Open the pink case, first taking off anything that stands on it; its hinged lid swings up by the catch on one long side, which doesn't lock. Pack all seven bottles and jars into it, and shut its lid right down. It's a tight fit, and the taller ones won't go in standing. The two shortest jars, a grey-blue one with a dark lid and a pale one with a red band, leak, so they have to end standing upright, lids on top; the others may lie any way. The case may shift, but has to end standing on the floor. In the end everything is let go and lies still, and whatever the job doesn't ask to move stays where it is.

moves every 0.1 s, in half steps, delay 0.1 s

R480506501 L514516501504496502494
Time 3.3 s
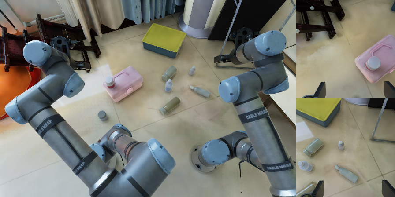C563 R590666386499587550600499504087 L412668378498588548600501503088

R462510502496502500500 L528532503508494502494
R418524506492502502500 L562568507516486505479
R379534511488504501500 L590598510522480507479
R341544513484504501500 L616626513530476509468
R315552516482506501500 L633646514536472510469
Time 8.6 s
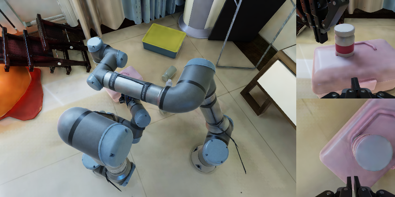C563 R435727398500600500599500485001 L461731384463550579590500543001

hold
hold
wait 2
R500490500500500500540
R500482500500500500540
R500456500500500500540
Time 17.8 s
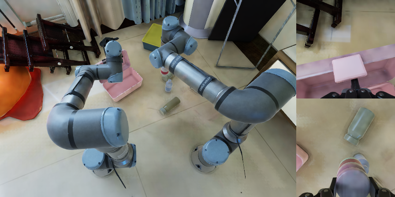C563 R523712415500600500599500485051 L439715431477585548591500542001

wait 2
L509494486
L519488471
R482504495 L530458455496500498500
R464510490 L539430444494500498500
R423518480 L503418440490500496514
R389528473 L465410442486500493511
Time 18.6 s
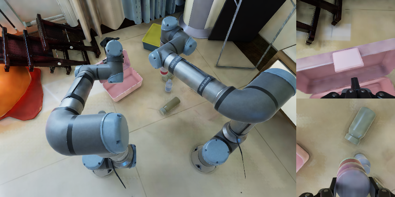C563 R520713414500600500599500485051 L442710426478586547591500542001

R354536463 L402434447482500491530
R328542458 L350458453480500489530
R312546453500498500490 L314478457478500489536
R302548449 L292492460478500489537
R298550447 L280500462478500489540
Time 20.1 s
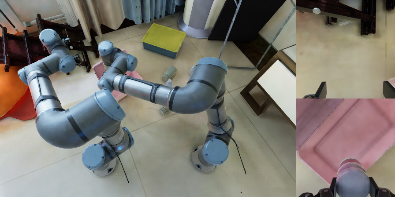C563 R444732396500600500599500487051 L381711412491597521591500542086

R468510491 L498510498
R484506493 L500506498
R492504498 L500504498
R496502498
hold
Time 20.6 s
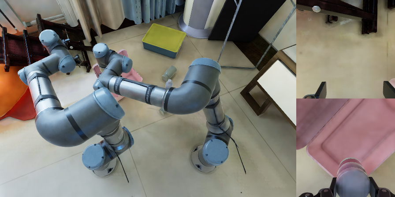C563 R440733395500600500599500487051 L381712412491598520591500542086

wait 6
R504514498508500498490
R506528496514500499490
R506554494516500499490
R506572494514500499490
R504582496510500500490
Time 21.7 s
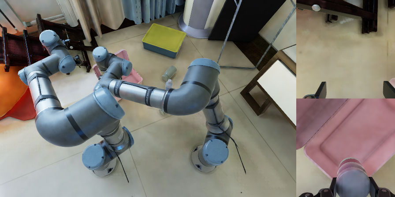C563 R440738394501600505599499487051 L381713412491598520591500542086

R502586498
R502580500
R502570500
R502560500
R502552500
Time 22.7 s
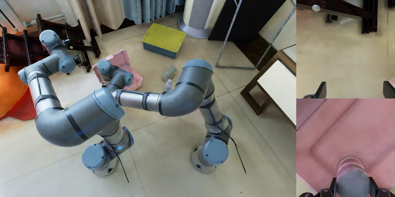C563 R441755394501600508599500487051 L381712412491598520591500542086

R502508500500500500508
R502506498
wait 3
R500482500
R500462500
R502422500498508500500 L502482500498506502500
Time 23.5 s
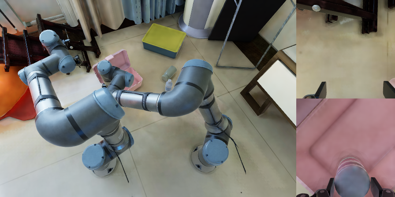C563 R441755394501600507599500487059 L381712412491598520591500542086

R502384500498514502500 L504462500496512502500
R539388486498526502500 L530446497494522504500
R575402471498534504500 L556436497492530504500
R624438454496542504505 L609456491492534504500
R661472439496546504505 L651478489492534504500
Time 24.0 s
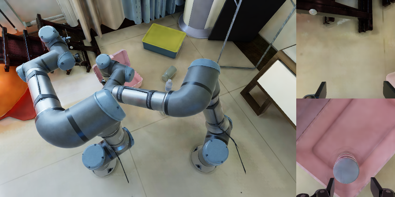C563 R446741391501600506597500476059 L385706412492598518594502534086

R685498430496548504508 L685500484492532504500
R698514425496548504508 L707516481492532502500
R706522421496550504507 L717526480492530502500
R710526419496550504507 L721530480492530502500
R710528417496550504507 L723532478492530502500
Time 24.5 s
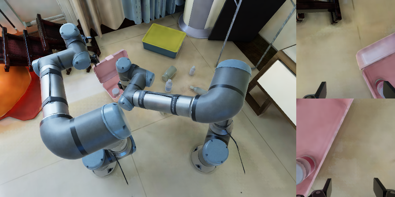C563 R474742381501600504588501453067 L414707410493599515598504517086

R712528418496550502507 L725532478492530502500
R702528421496548502506 L723534482492530502500
R694526425496546502505 L723536486492530502500
R671524434496540502500 L720542496492532502500
R649520441496536502500 L718542506492532502500
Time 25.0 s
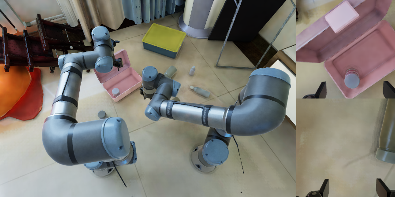C563 R505746369501600501574500432076 L448712408495599512600505501086

R616516455498528502500 L713544520492532502500
R590512464498522502500 L711548530492532502500
R559508479498514500500 L706552541492534502500
R535504488498508500500 L704556551492534502500
R518502493 L701560565492534500500
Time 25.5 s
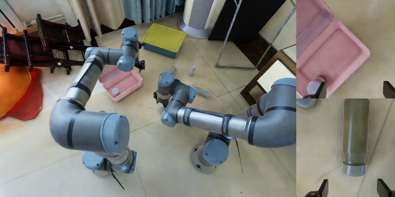C563 R519748363500600500565500424076 L479719412496599509599506484086

R510500496 L699562575492536500500
R506500498 L694566587492536500500
L692570595492536500500
L690572601492536500500
L689574605492536500500
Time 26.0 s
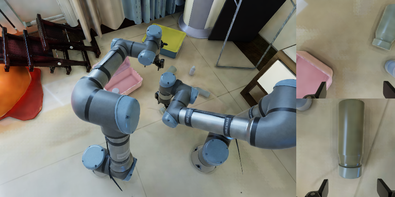C563 R520748362501600500565499424076 L508728425497600506594505466086

L678576598492538498500
L666578592492538498500
L629584570492538498500
L596588552492540498500
L561580531494536498500
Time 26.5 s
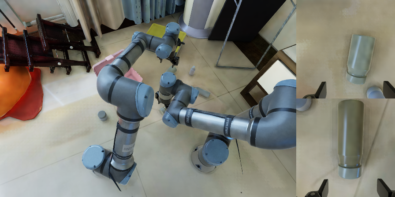C563 R521748362500600500564499423076 L532739439499600502586502448086

L537570518494530498500
L520550509496522498500
L512532505498514500500
L506520502498508500500
L504510500
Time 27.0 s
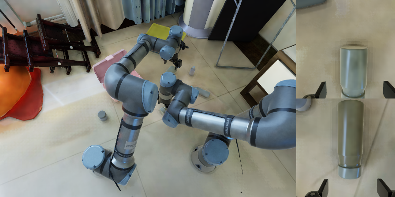C563 R521748362500600500564499423076 L536747442500600500578500438086

L502506500
L502504498
L500504498
L500504498
L500504498
L500504498
L500504498
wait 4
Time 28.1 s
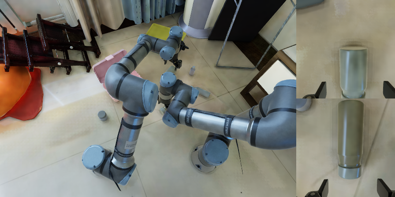C563 R521748362500600500564499423076 L537748441500600500578500437086

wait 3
R498516500 L502514498
R498532500502502500500 L502530498
R498558500 L502556496
R498582502500504500500 L502578494
R500588502 L500586494
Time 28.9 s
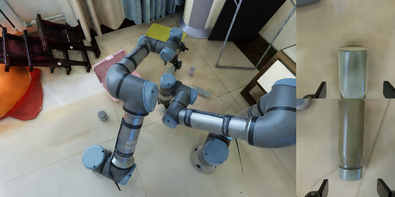C563 R520753362500600500564500423076 L537752441500600500578500437086

R500588500 L500586496
R502574500 L500572498
R502562500 L500560498
R502540500500502500460 L500540500500500500460
R502524500500502500460 L500522500500500500460
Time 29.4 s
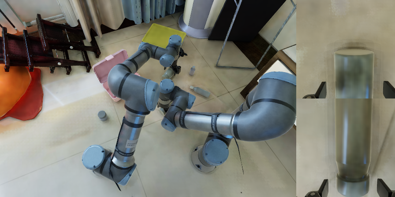C563 R520764363500600500563500423076 L537764441500600500578500437086

R502512500500502500460 L500510500500500500460
R502504500
R502500500500500500460 L500500500500500500460
R502500500500500500460 L500500500500500500460
R502500500500500500460 L500500500500500500460
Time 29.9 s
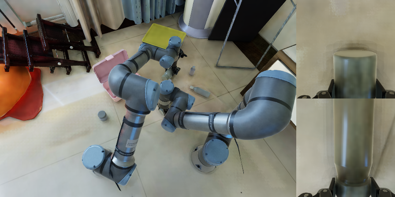C563 R520766363500600500563500422053 L537765441500600500578500437060

R502500500500500500460 L500500500500500500460
L500480500
L500460500
L494420500506504504490
L492380502510506506490
L448374496516508511490
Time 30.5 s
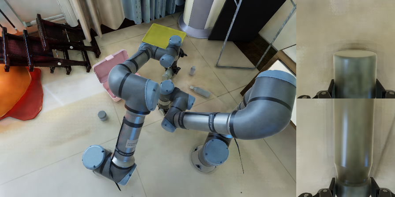C563 R520766363500600500563500422053 L537760440499600500577501437060

L404380488517510513490
L357402479519512515490
L319424474519514517490
L297438471521514517490
L285446468521514517490
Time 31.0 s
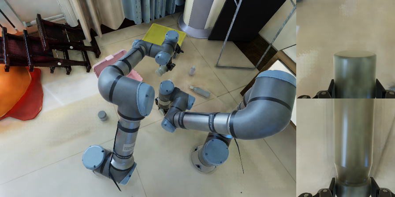C563 R520766363500600500563500422053 L519745438492599509573512432060

L279450466521514519490
L275452464521514519490
L275454464521514519490
L275454464519512519490
L287462466519512519490
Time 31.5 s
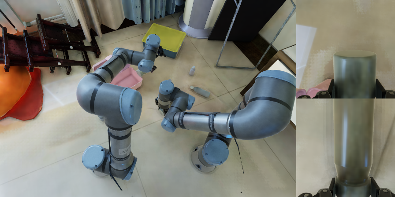C563 R520766363500600500563500422053 L486739433484597521565526429060

L301470467519512519490
L345496475517510519490
L383518481515510517490
L424534489513508515490
L454540494509506512490
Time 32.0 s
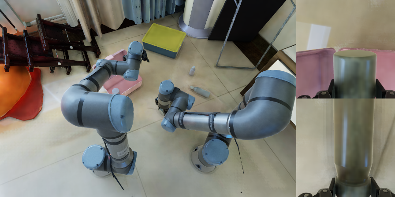C563 R520766363500600500563500422053 L462738429477593530558538428060

L474530497508504508490
L486522499504502504490
L492512500
L494504500
L496502500
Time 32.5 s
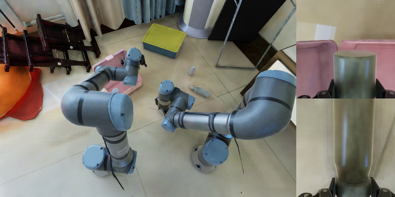C563 R520766363500600500563500422053 L459742428475591533556542428060

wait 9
L498520502
L496540502500500502490
L496570502
L494594500
L496594500
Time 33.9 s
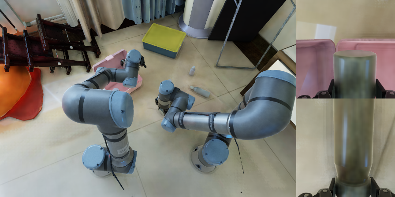C563 R520766363500600500563500422053 L458747428474591533556542428060

L496588500
L498576498
L498566498
L500556498
L500550500
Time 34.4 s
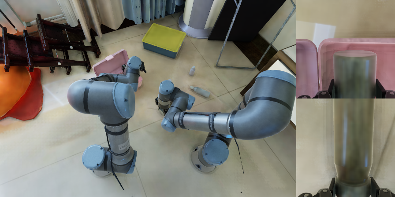C563 R520766363500600500563500422053 L458759428474591533556542428060

L500536500498500502514
L500524500498500502508
L500514500498500502508
L500506500500500500508
L502502500500500500505
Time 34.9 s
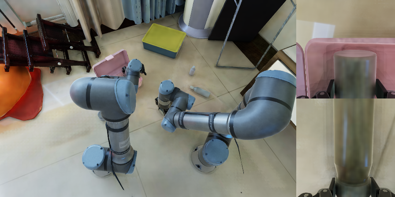C563 R520766363500600500563500422053 L457764428473591532555542428069

hold
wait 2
L502482500
L502464500
L502432500498504500500
L502404500496508500500
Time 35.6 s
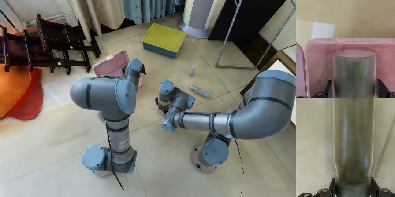C563 R520766363500600500563500422053 L458762428473591532555542428068

L494376490490516500500
L489358477486524501500
L463376434480534501500
L443400393476542501500
R502482500 L424430356474548501500
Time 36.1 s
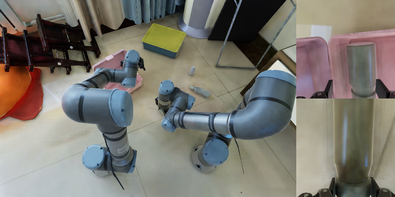C563 R520766363500600500563500422053 L455744424476593529546537419068

R502464500 L412456328472552499500
R475444515 L404470313470556499505
R447428530498500500490 L401478305470556497505
R405424554496500498490 L399482301472558497506
R370424574494502496490 L399484299472558495506
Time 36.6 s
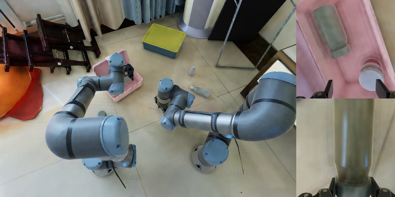C563 R517759365501600499563499422053 L441737398483597520521523405072

R346428589492502494490 L399486299474558493500
R331432598492502494490 L401486299474558493500
R323434602492502494490 L401486299476558491500
R321436604492502494490 L401486299476558491500
R319436606490502494490 L407488308478556489505
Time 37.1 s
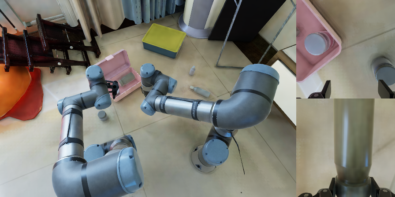C563 R493749378504600495562494422053 L425735368491599510492509401074

R319436606490502494490 L412488316480554489505
R317436606490502494490 L425490340484548489506
R319438606490500494490 L436492361486542489506
R331448596492500494490 L451494392490532492500
R346460589492500494490 L464496416492524494500
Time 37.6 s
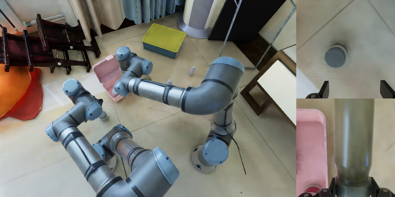C563 R466739394507599490561488422053 L412733343498600502467501406079

R381490567492500494490 L476498447496516496500
R414516550492502494490 L487498467498510498500
R445534532494502496490 L493500482
R469542519 L496500492
R484534509 L498500496
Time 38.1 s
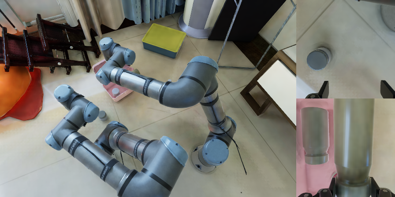C563 R451740403510599487560483422053 L410732336500600500461500408080

R492522506
R494512504
R496506502
R496502502
hold
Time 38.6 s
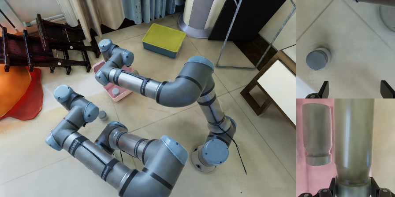C563 R450742403511598486560483422053 L410732336500600500460500408080

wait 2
R498520502
R498540502
R500566500
R502590500
R502588500
R502582500
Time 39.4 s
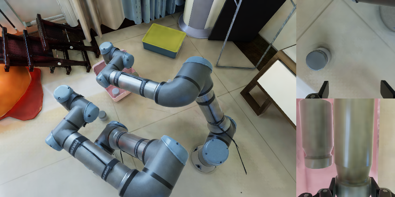C563 R450750403510599486560483422053 L410732336500600500460500408080

R502570498
R502562498
R502554498
R500548498
R500534500498500500514
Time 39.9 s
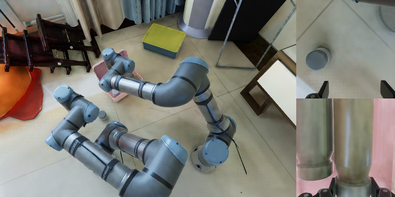C563 R450760403510599486560483422053 L410732336500600500460500408080

R500522500498500500508
R500514500498500500508
R502508500498500500508
R502504500
hold
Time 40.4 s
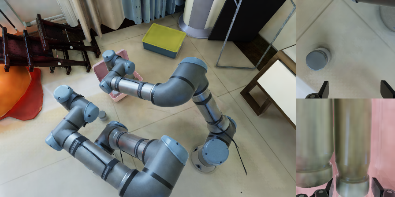C563 R450763403510598486560482422061 L410732336500600500460500408080

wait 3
R500482500
R500464500
R500434500500494502500
R498404500502490504500
R512376497502478506500 L509508514
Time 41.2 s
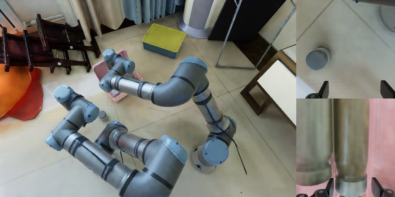C563 R450759403511598485561482423061 L410732336500600500460500408080

R528360493502468508500 L521516529
R575380481500456508500 L539532560
R617404473500448510500 L556548585
R660436463500442510500 L564552595
R686458456500438510500 L566554597
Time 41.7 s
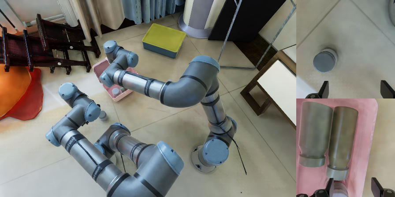C563 R460742401509599487576484437061 L414736344500600500460500408080

R700472453499436512500 L558546583
R708480451499434512500 L547538566
R713482450501434512495 L532526544
R715484450502434510495 L519516527
R714486454502434510494 L509508514
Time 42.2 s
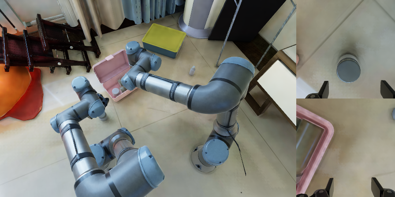C563 R490738394507599489593489466061 L421742354500600500460500408080

R712488460502432510490 L504502506
R711492474502430510500
R709494485502426510500
R706500505502422510500
R703502521504418510500
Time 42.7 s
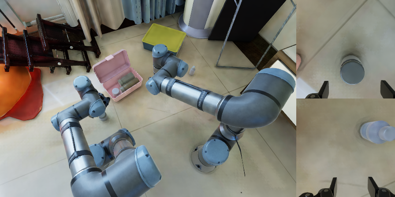C563 R522737390506600492600495502050 L422742355500600500460500408080

R700508543504412510500
R697510561504410510500
R695514577506406510500
R694516589506404508500
R680524588506406508500
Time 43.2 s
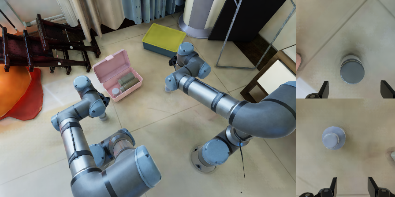C563 R551738399503600496588500547050 L422742355500600500460500408080

R666532584506410506500
R627544568506420506500
R594556550506430504500
R559556533504446502500
R535556518504458502500
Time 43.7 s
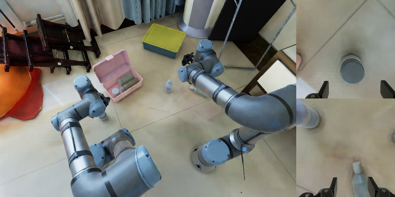C563 R572744409500600499561500579050 L422742355500600500460500408080

R520540509502472502500
R510526502502484500500
R504516500500492500500
R502508500
R500504500
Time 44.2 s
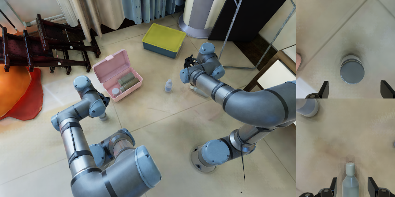C563 R574749410500600500551500586050 L422742355500600500460500408080

hold
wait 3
R500516500 L500518502
R502532500 L498534502
R502560500 L496562500
R502582498 L496584500
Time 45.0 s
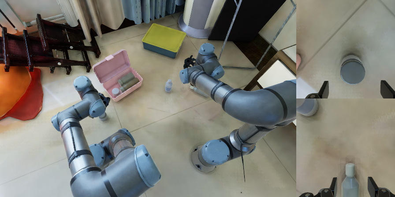C563 R574751411500600500551500586050 L422745355500600500460500408080

R502588498 L496588500
R502586498 L496588498
R502572498 L498574498
R500560498 L498560498
R500540498500502500460 L500540498500500498460
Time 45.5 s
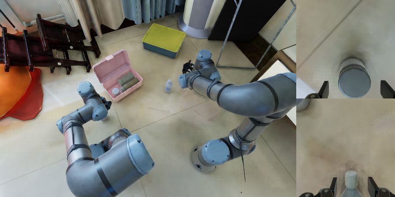C563 R574763411500600500551500586050 L421757355500600500460500408080

R500524498500502500460 L500524498500500498460
R500512498500502500460 L500512498500500498460
R500504498 L500504500
R500502498500500500466 L500502500500500500460
R500500498500500500480 L500496498498498500460
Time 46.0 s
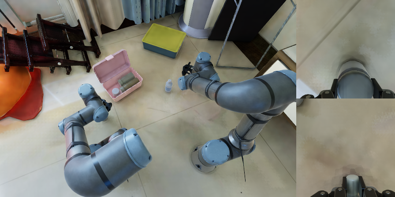C563 R574766410500600500552500586020 L421759355500600500460500408053

R500500498500500500480 L500496498498498500460
R500500498500500500480 L500496498498498500460
hold
hold
hold
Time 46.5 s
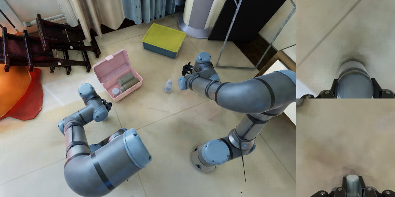C563 R574766410500600500552500586020 L421759355500600499461499408053

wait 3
L500482500
L500464500
L500422500
L500384500
L503358514
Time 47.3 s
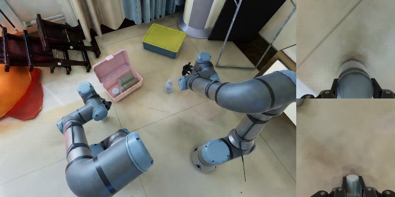C563 R574766410500600500552500586020 L421753355500600499461499408053

L509342528
L519364571
L529388607
L539422648
L548448678
